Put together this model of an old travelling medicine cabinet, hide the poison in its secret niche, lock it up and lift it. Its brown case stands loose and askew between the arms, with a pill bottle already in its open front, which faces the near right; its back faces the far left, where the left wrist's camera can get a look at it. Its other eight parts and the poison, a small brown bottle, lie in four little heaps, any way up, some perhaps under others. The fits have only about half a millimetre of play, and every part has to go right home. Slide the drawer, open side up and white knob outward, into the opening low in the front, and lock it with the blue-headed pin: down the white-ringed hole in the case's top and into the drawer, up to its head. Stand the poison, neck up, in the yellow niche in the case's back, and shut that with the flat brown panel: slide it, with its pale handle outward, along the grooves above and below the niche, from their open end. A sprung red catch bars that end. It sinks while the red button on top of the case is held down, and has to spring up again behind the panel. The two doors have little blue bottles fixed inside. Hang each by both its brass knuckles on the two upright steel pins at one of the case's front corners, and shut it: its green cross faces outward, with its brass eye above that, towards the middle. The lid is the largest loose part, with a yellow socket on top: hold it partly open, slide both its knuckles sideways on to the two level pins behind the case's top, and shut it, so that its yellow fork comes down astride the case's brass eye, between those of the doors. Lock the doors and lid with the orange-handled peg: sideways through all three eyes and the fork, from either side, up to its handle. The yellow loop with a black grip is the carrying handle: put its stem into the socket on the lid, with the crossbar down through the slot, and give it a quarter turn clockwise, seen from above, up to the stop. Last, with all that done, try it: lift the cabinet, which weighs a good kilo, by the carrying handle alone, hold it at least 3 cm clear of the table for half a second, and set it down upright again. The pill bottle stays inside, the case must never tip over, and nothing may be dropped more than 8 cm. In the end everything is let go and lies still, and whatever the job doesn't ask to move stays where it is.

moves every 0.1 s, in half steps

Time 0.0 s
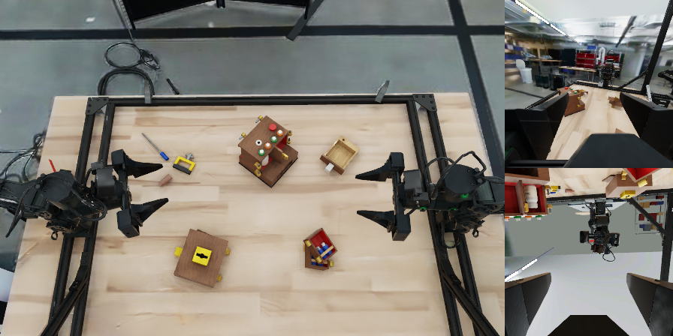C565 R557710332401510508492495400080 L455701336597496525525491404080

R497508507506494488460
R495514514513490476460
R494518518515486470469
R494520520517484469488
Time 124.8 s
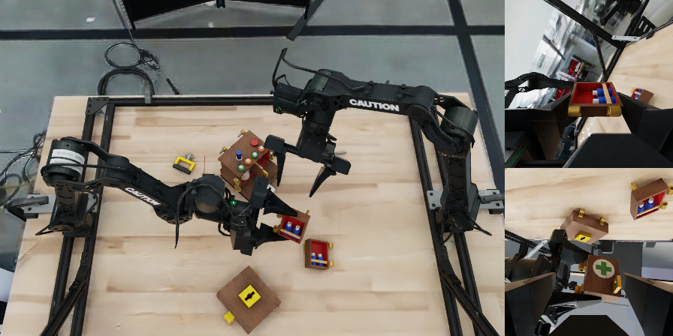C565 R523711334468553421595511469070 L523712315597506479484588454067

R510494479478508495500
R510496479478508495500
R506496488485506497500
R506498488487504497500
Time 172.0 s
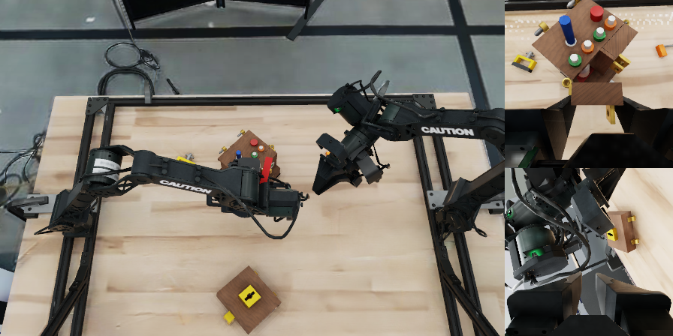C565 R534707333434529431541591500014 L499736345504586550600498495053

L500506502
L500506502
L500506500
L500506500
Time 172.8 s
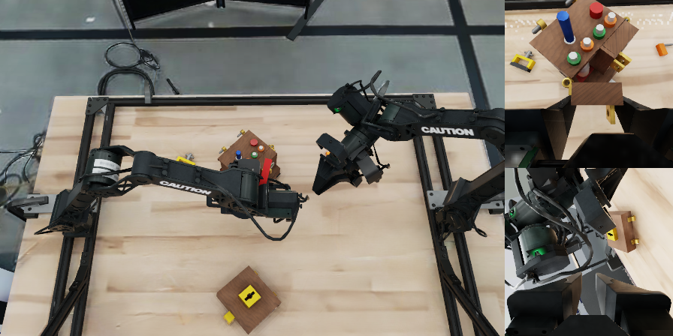C565 R534707333434529431541591500014 L499737345505586550600498495053

L500500500
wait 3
L500504500
L502506500
L500508500
L500508500
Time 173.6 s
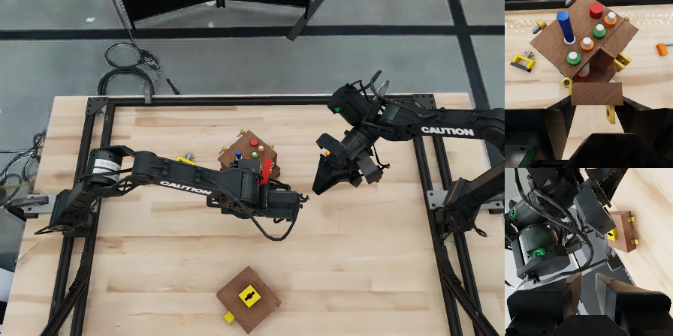C565 R534707333434529431541591500014 L499737345504586551600498495053

L500508500
L500510500
L500506500
L500506500
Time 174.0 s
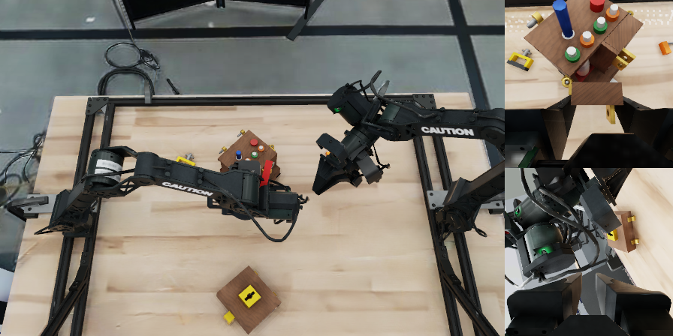C565 R534707333434529431541591500014 L499739345504586551600498495053

L500504500
hold
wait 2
L500502500500500500514
L500502500500500500507
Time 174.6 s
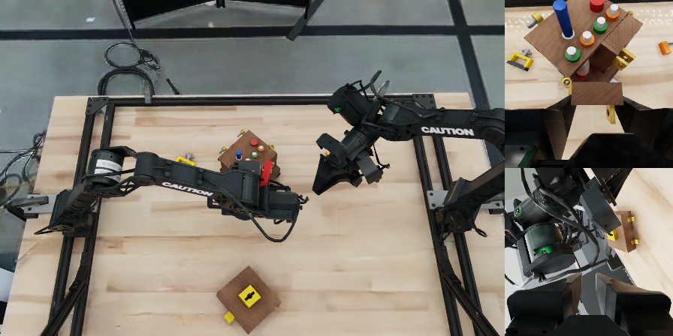C565 R534707333434529431541591500014 L499739345504586551600498495057

L498504500500500500505
hold
hold
hold
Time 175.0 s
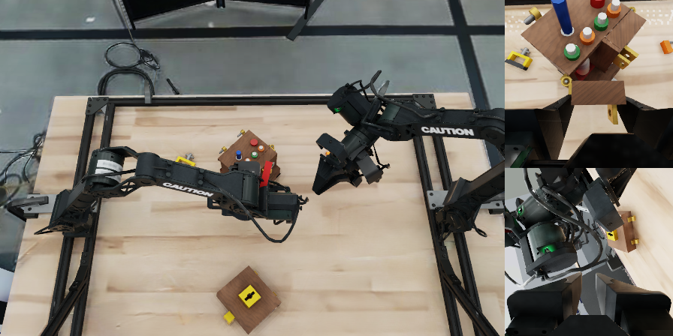C565 R534707333434529431541591500014 L499740345504586550600498495059

hold
L499480488
L496462476
L498452455505506503500
L496452441510512506500
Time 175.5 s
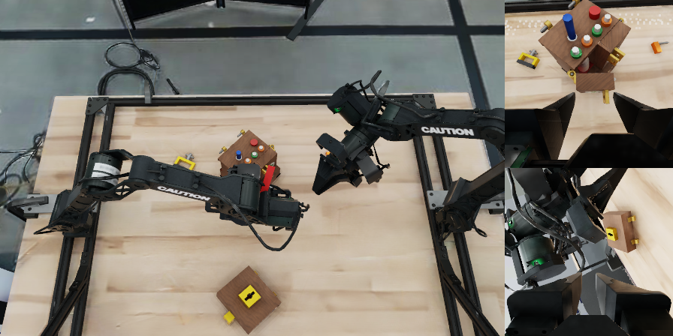C565 R534707333434529431541591500014 L499732339505585552600499493059

L497468451510512508500
L496480466508510508500
L496488476508508508500
L496486476510508506500
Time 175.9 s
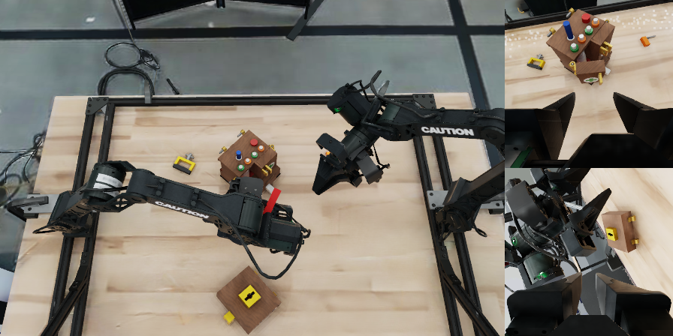C565 R534707333434529431541591500014 L499728332505582557599505485059

L498486474510508506500
L498490482507506504500
L494490483512512509500
L488488484518520516500
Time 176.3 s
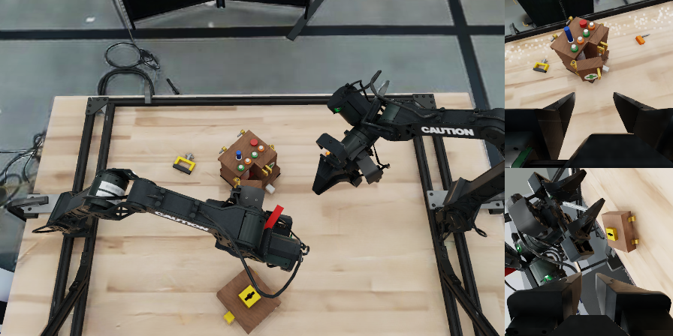C565 R534707333434529431541591500014 L498725328505578562597511479059

L489494498520520516500
L486502518518518516500
L488508526517516512500
L491508525512512509500
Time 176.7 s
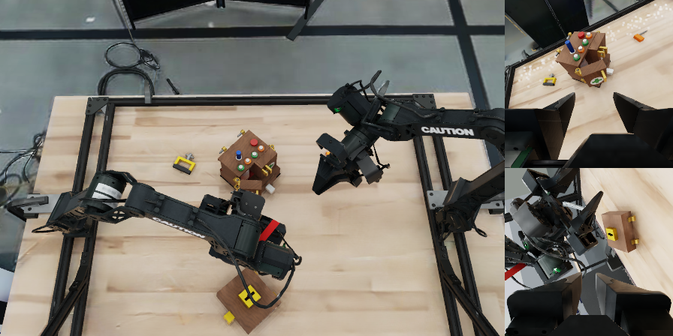C565 R534707333434529431541591500014 L495726331505571571592524469059

L492510527510508508500
L492510527508508506500
L492510529508508506500
L492510527508508506500
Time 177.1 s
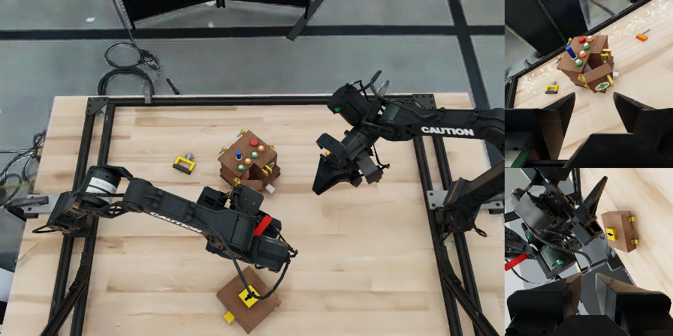C565 R534707333434529431541591500014 L494727336506567574589530465059

L496508517505504505500
L496506517505504503500
L495508522505504503500
L494510528505504505500
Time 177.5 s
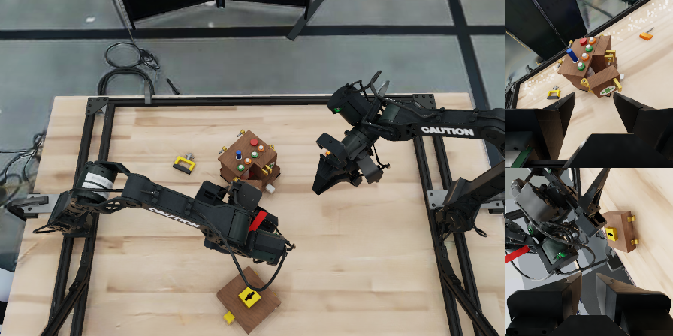C565 R534707333434529431541591500014 L493729340507565576587533464059

L496508526505504505500
L499504523
L503502522
L504500518
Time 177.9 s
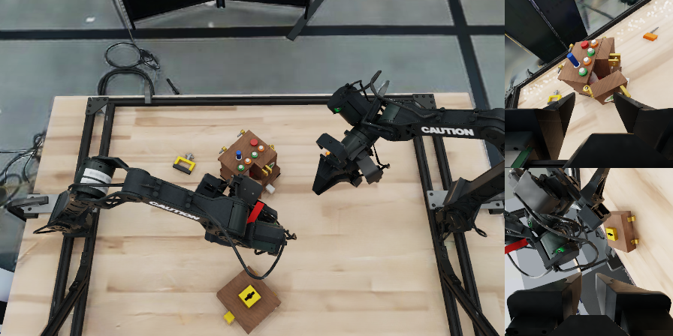C565 R534707333434529431541591500014 L493730345507564576586535463059

L505500513
L508500515
L509498512
L505500511
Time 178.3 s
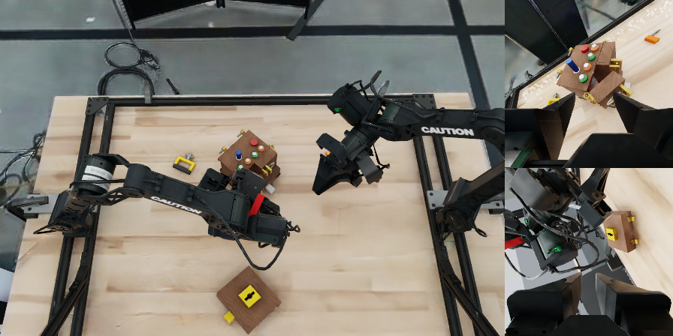C565 R534707333434529431541591500014 L494730348507564576586535463059

L503500512
L502500510
L502500510
L502500510
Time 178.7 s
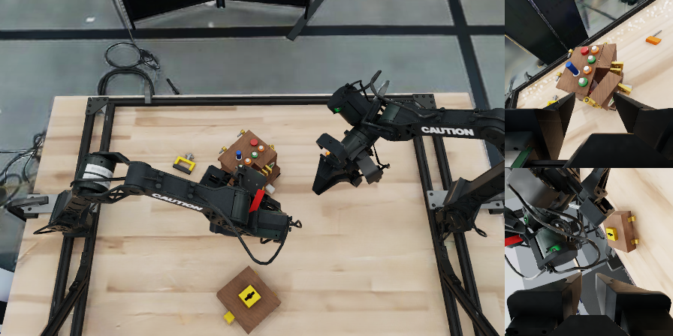C565 R534707333434529431541591500014 L495730350507564576586535463059

L502500510
L501500506
L500500508
L498498509
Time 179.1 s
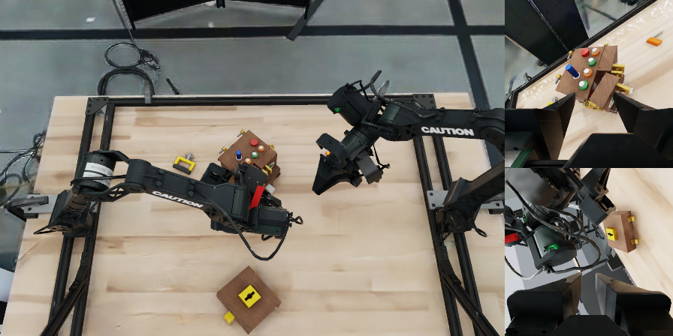C565 R534707333434529431541591500014 L495730351507564576586535463059

L498500509
L498502511
L500500510
L500500508
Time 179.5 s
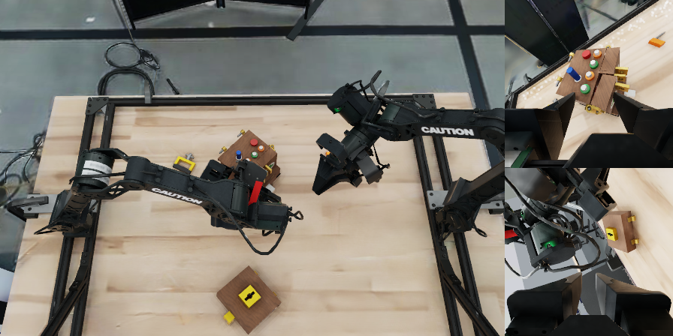C565 R534707333434529431541591500014 L495730353507564576586535463059

L499500504
L497500503
L495500503
L497502503
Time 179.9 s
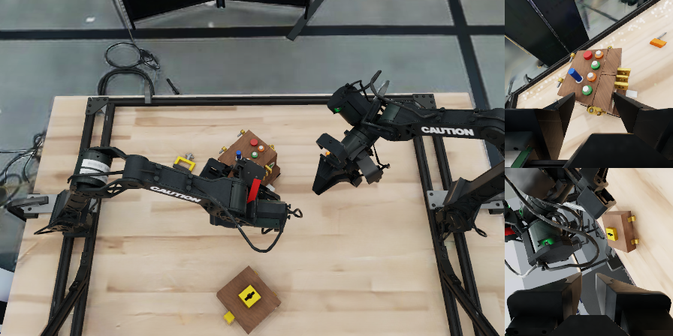C565 R534707333434529431541591500014 L494730354507564576586535463059

hold
hold
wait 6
L504496489
L508490480
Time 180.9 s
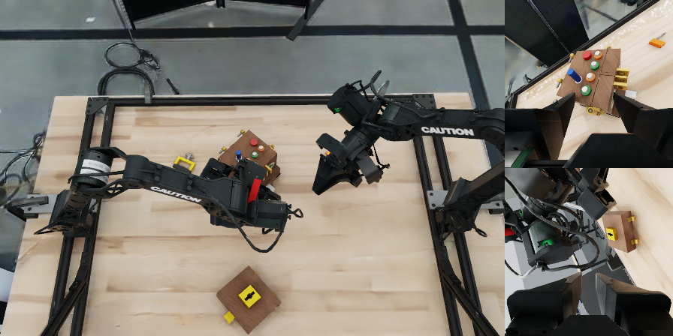C565 R534707333434529431541591500014 L495729353507564576586535462059

L511488475
L511490477
L497480478499510502500
L482472477493522506500
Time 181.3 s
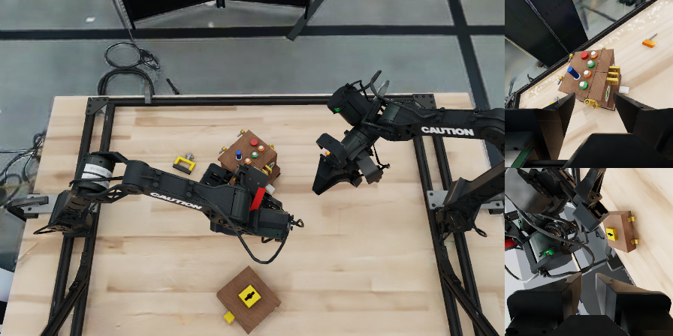C565 R534707333434529431541591500014 L495726348509565575584536459059

L469466483490530509500
L462466486490532511500
L463472492492528508500
L470476495492524508500
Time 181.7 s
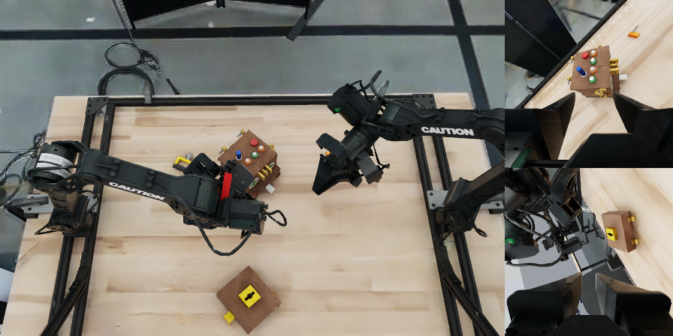C565 R534707333434529431541591500014 L488720346520571568571537440059

L485488495495514503500
L495496497
hold
hold
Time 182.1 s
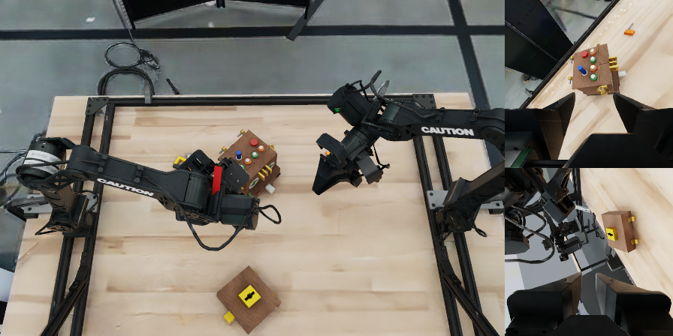C565 R534707333434529431541591500014 L487719346522573565568537437059

hold
L503500495499502502500
L507506486496508507500
L512514474491518514500
L517524459486530520500
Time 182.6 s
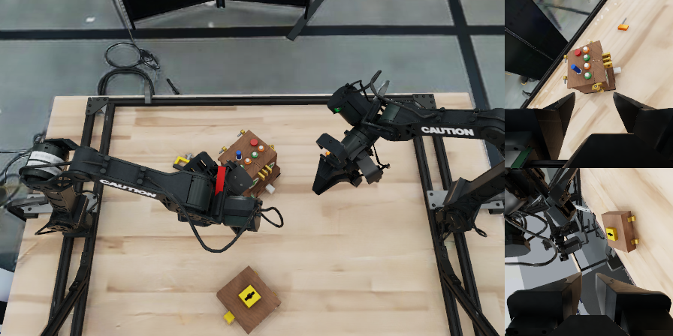C565 R534707333434529431541591500014 L488720342522577560561538430059

L522530445481540525500
L526532434478548530500
L525534424476554530500
L524534416474560529500
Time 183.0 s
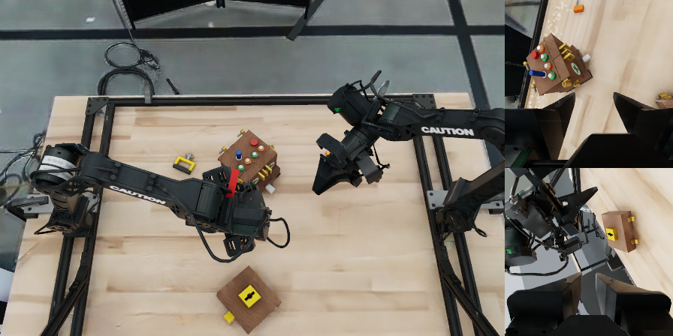C565 R534707333434529431541591500014 L493727329522589539526533409059

L522534409474566529500
L521528405473570525500
L516524402470570521500
L512520403469570518500
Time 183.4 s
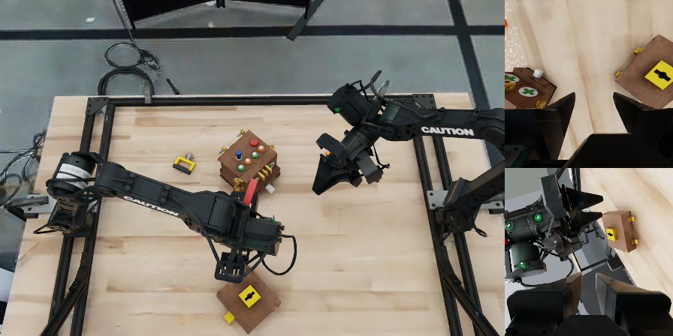C565 R534707333434529431541591500014 L496732310518598509477513403059

L508516404470568513500
L506512410473564508500
L504506419474558504500
L500502430476550502500
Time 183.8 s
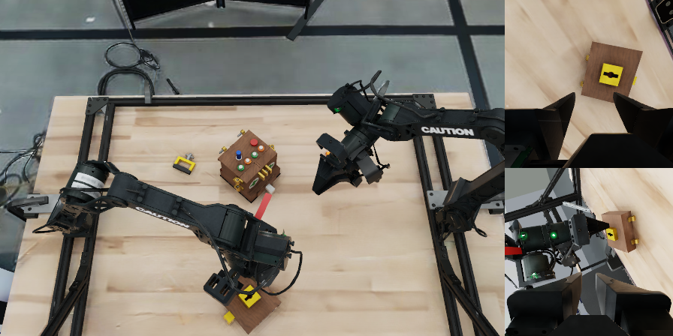C565 R534707333434529431541591500014 L497735293511598483440493421059

L499500443480540501500
L499500459485530499500
L500500475492518500500
L500500490496508501500
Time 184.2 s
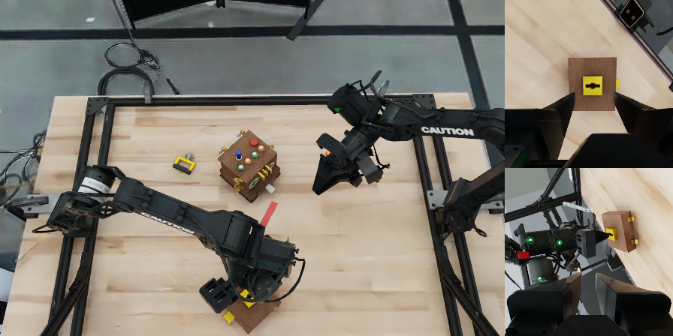C565 R534707333434529431541591500014 L497735286506596472426486434059

hold
hold
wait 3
L501512498
L505524495
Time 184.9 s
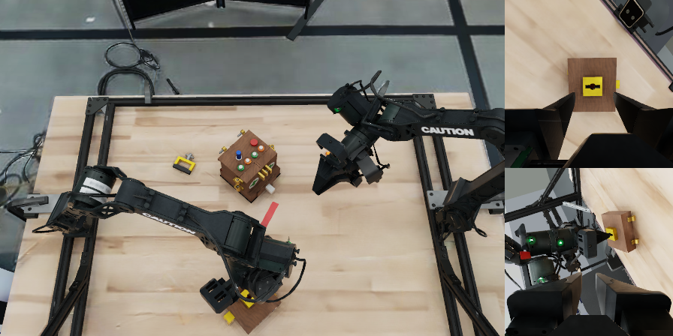C565 R534707333434529431541591500014 L498736286506596472426485434059

L505524495
L503522493
L502524491500498498500
L503522493
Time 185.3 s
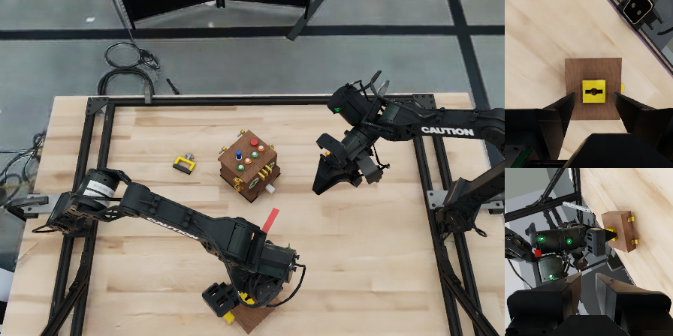C565 R534707333434529431541591500014 L498741284507596471426485434059

L501518496
L500508498
L500506498
L500502500500500502460
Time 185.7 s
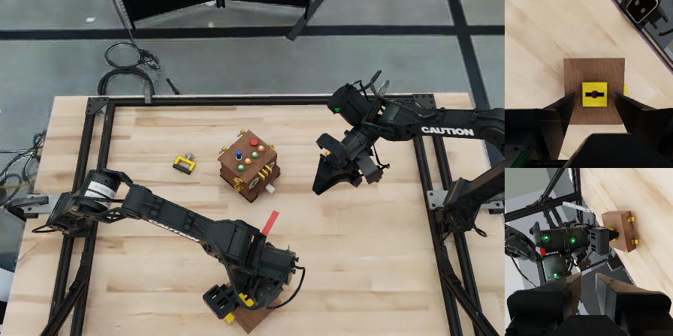C565 R534707333434529431541591500014 L498743284507596471427485434053

L500500500500500500460
L500500500500500500460
L498500499500502500465
L500500500500500500465
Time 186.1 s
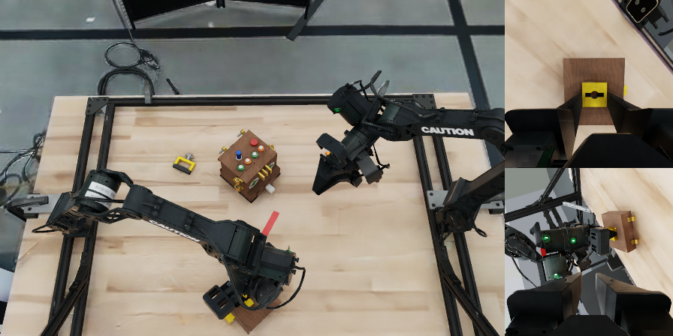C565 R534707333434529431541591500014 L498743284507596471427485434036

L500502500500500500465
L500494500
L500490500
L500474500
L498462500
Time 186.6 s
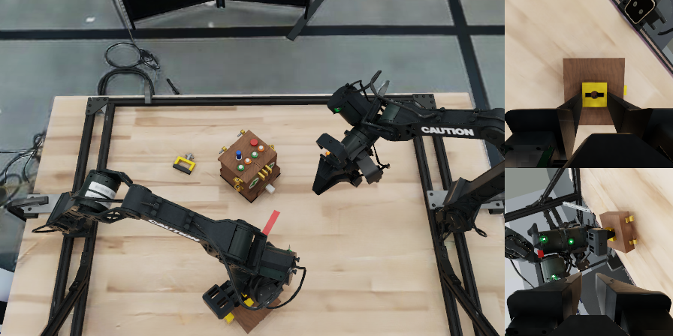C565 R534707333434529431541591500014 L498740284506596472427485434036

L498448500
L500444500
L500464500
L500486500
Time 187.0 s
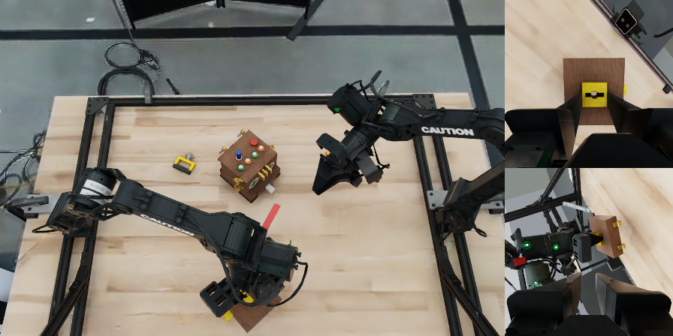C565 R534707333434529431541591500014 L498732284506596472427485434036

hold
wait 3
L498494511500496500490
L497490521500494500490
L494486528500492500490
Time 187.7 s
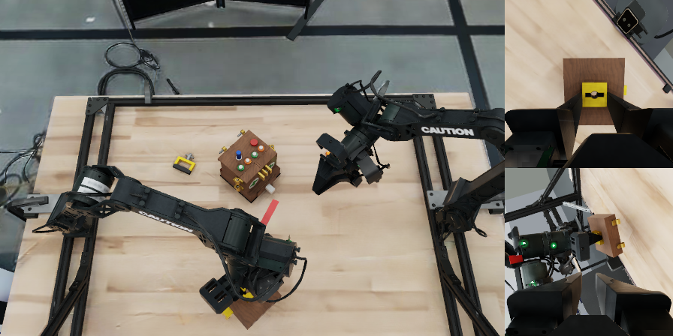C565 R534707333434529431541591500014 L498730286507596472428485432036

L496488526500492500490
L496488526498492500490
L494488526498492500490
L494488528500492500490
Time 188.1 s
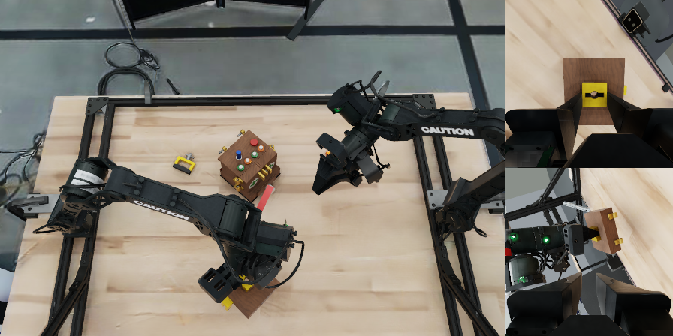C565 R534707333434529431541591500014 L497728292509595472432485428036

L496488528500492502490
L496488528500492500490
L496488528498490500490
L495490515498494500490
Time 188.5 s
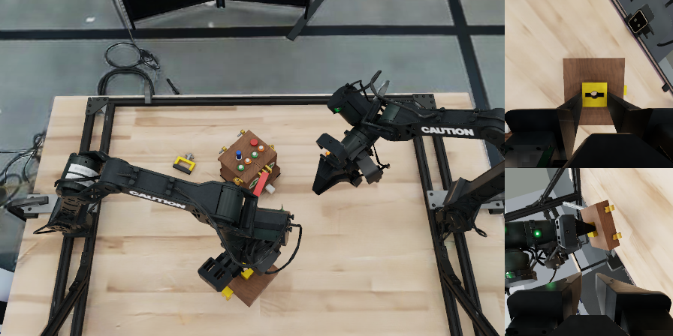C565 R534707333434529431541591500014 L496726297510595472437485424036

L496492517500494500490
L495490522500492500490
L494488526500492500490
L495488530500490500490
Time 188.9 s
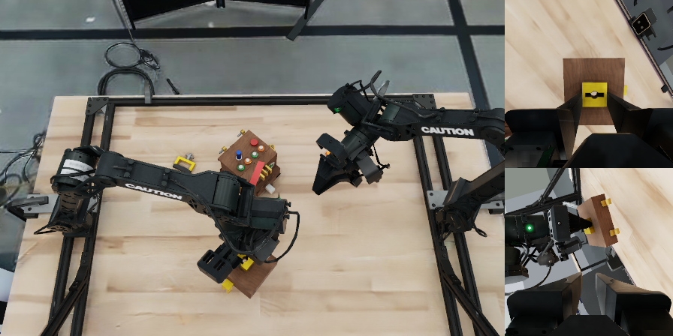C565 R534707333434529431541591500014 L496724301512595472440484421036

L494488528498490500490
L494488528499490502490
L494488528500492502490
L496490519500494500490
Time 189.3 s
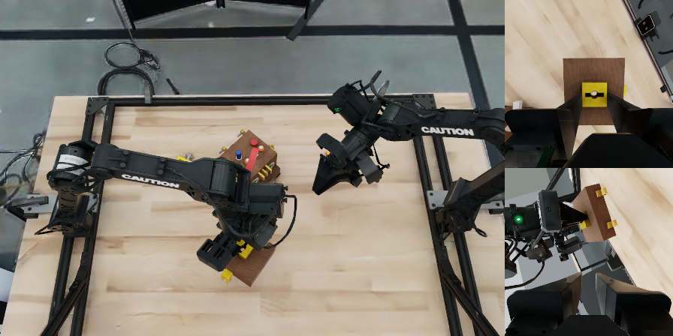C565 R534707333434529431541591500014 L495721306513595473445484418036

L496490519500494498490
L495490524498492500490
L496488526498490500490
L494488528498490500490
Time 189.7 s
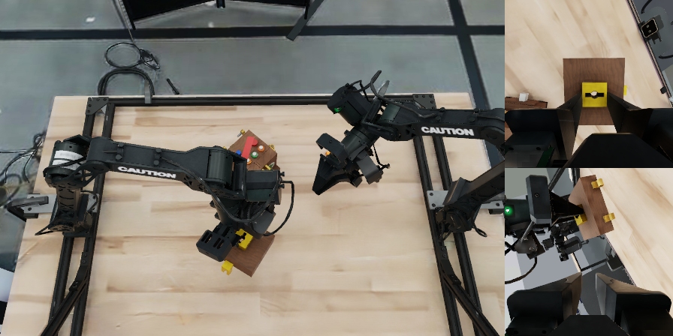C565 R534707333434529431541591500014 L494719311514595473450483415036

L494488528500490500490
L494490526500490500490
L494490526498490500490
L495492522498492500490
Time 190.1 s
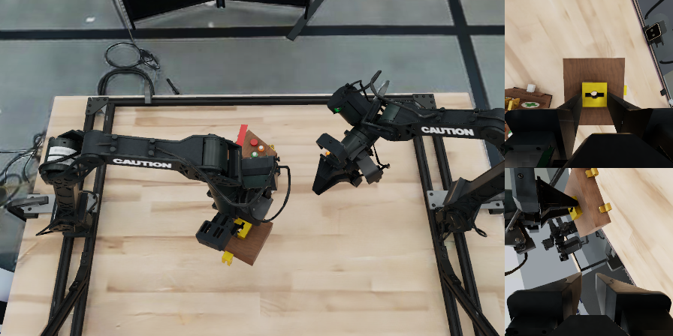C565 R534707333434529431541591500014 L493717316516595473456483412036

L497490521500492500490
L495490524500490500490
L494488528498488500490
L494490528498488500490
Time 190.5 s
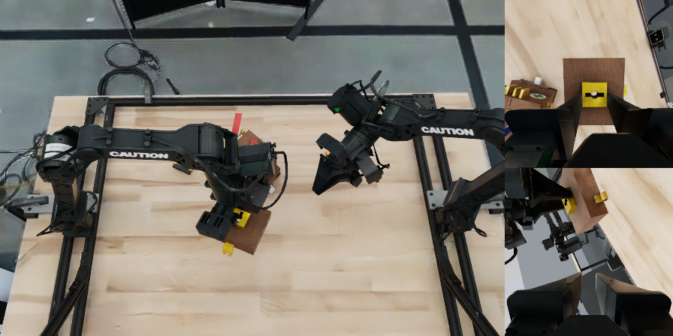C565 R534707333434529431541591500014 L492715321518595474462482409036

L494490528498490500490
L494488526498490500490
L494488526498490500490
L497494515500492500490
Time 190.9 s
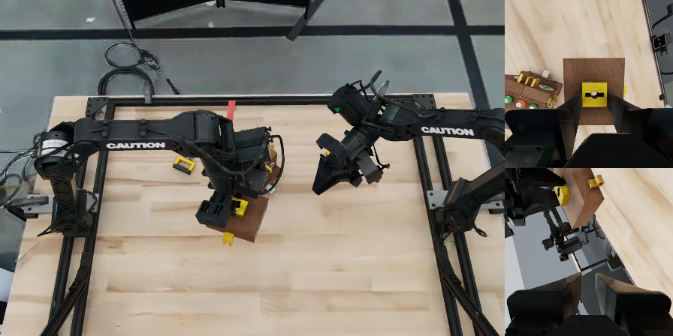C565 R534707333434529431541591500014 L492713327519595475469482407036

L498492517500492500490
L495492522498490500490
L497488530498488499490
L494488528498488500490
